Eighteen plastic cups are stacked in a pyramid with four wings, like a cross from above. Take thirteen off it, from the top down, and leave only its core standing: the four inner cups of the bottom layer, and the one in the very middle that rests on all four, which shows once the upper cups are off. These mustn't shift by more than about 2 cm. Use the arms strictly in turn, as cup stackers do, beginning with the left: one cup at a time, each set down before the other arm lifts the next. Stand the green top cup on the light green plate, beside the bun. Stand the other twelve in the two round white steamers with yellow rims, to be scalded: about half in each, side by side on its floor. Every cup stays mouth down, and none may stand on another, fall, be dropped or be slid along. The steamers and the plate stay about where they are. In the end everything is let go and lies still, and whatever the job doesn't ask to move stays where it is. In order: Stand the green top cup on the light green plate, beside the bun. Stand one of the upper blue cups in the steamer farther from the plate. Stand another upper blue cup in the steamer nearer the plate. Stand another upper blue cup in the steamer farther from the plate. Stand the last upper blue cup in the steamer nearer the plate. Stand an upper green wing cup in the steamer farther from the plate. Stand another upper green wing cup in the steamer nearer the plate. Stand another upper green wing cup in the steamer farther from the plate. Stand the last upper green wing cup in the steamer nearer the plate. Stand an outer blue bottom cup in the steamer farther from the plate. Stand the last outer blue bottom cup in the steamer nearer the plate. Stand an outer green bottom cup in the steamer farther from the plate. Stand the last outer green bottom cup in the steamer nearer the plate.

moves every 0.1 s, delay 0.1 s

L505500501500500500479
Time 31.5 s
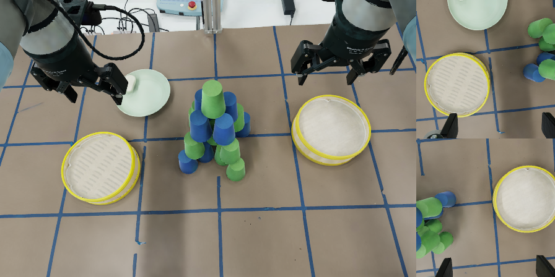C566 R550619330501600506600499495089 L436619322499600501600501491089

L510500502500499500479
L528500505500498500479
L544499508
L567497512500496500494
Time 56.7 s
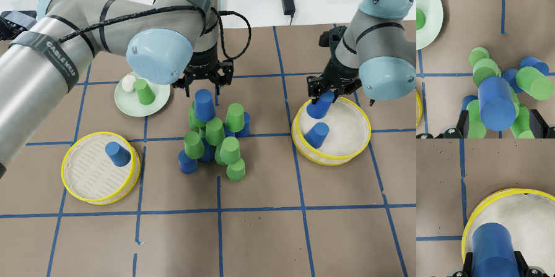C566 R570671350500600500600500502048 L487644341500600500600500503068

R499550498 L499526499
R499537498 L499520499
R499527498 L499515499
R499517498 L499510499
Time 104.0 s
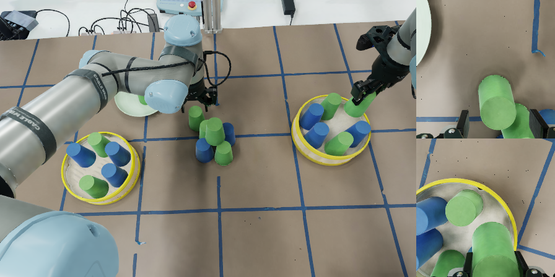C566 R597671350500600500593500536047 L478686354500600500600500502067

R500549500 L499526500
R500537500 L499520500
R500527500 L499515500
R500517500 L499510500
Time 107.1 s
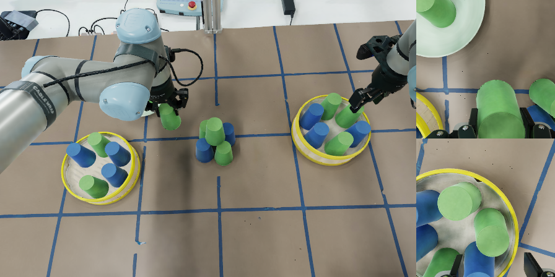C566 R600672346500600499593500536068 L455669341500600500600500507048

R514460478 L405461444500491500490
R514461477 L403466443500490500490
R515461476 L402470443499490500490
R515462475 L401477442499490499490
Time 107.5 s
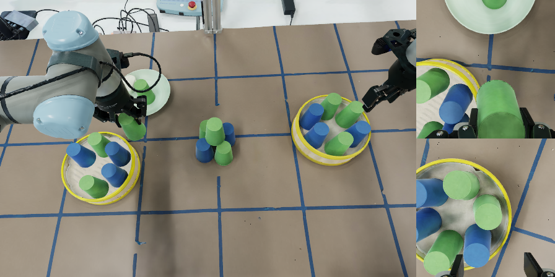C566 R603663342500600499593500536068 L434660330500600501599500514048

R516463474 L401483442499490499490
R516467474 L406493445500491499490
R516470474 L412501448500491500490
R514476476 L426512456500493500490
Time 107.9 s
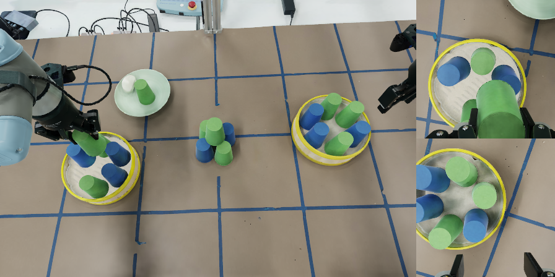C566 R606654336500600500593500536068 L410655316500600501598500522048

R513482478 L439519463500494500490
R509490483 L456521474500495500490
R507495487 L470519482500497500490
R504499491 L482514490
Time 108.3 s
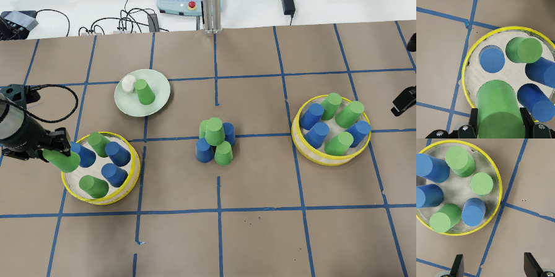C566 R610649331500600500593500536068 L395659307500600501596500527048

R503500495 L490509494
R501501497 L495505497
R501501498 L498503499
R500501498 L499502500
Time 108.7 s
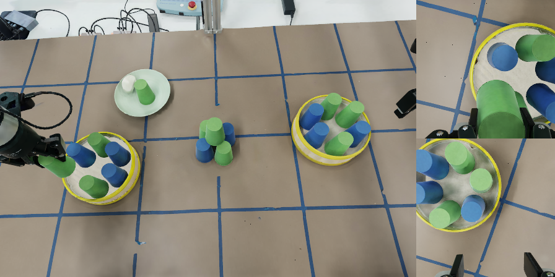C566 R610648329500600500593500536068 L392661305500600501596500528048

R500501499
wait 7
L500507499
L500515498
L500532498
L500546497
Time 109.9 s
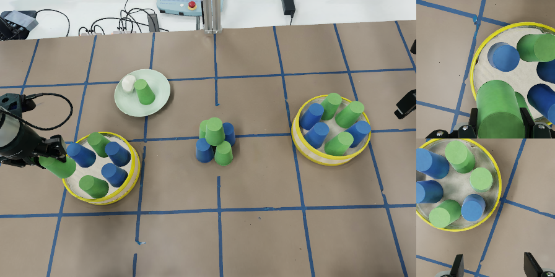C566 R610649329500600500593500536068 L391663305500600501596500528048

L500555498
L500560498
L500555499
L500549499
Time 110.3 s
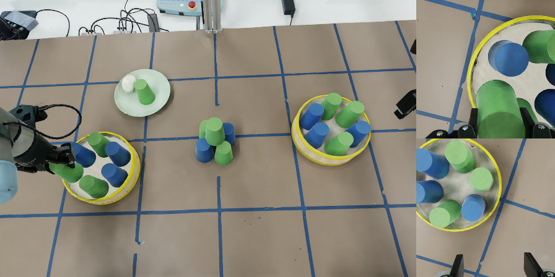C566 R610649329500600500593500536068 L391675305500600501596500528048

L500536499
L500526499
L500516499
L500509499
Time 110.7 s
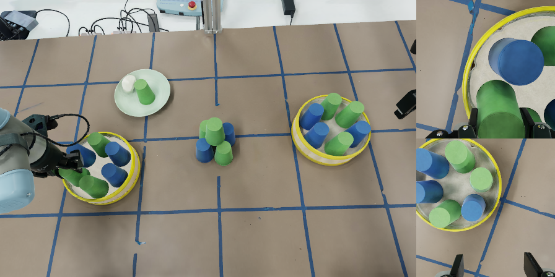C566 R610649329500600500593500536068 L391685305500600501596500528048

L500505500
L500502500
hold
hold
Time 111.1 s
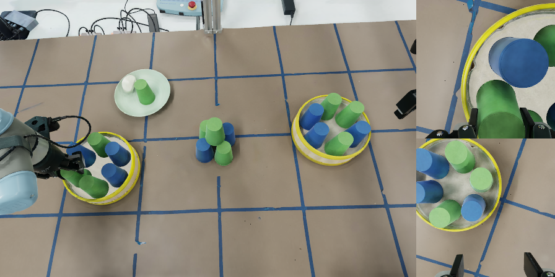C566 R610649329500600500593500536068 L391687304500600501596500528048

hold
hold
L500499500500500500520
L500499500500500500520
L500499500500500500520
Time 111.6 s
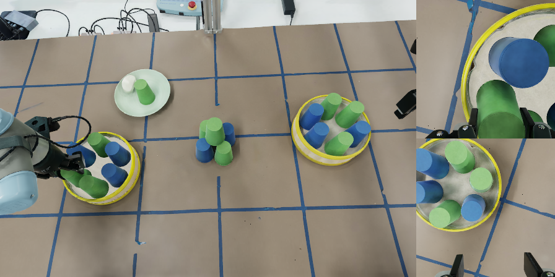C566 R610649329500600500593500536068 L391687304500600501596500528048

L500499500500500500520
L500499500500500500516
hold
L500495501
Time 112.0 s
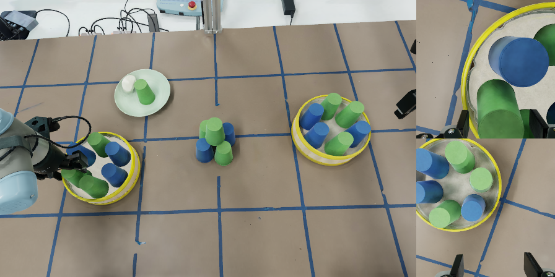C566 R610649329500600500593500536068 L391687304500600500596500528067

L500491501
L499475501
L498461501
L494443502
L491430503
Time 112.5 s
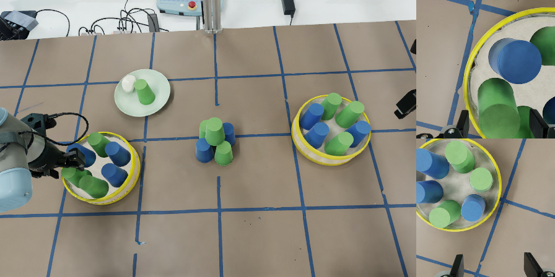C566 R610649329500600500593500536068 L391681305500600501596500528068

L488424504
L486421505
L485428505
L485435505
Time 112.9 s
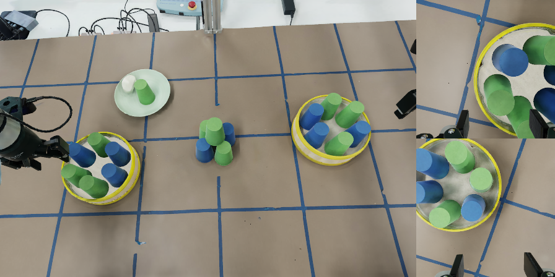C566 R610649329500600500593500536068 L388664306500600501596500528068

L488453504
L490468503
L493481502
L495490502
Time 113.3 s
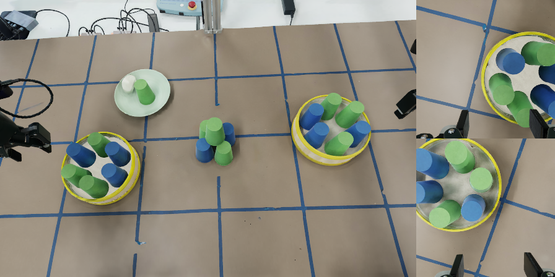C566 R610649329500600500593500536068 L385651307500600501596500528068

L497495501
L499498501
hold
hold
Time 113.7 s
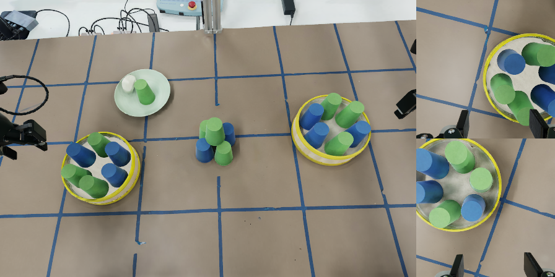C566 R610649329500600500593500536068 L384649307500600501596500528068

hold
hold
hold
hold
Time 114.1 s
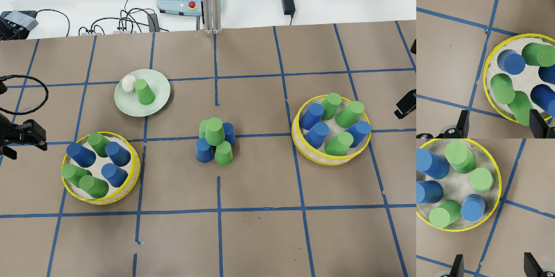C566 R610649329500600500593500536068 L384649307500600501596500528068

hold
hold
hold
hold
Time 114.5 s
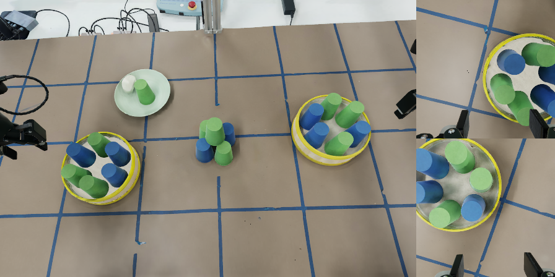C566 R610649329500600500593500536068 L384649307500600500596500528068

hold
hold
hold
hold
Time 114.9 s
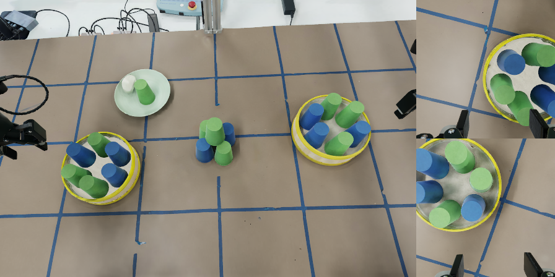C566 R610649329500600500593500536068 L384649307500600501596500528068

done
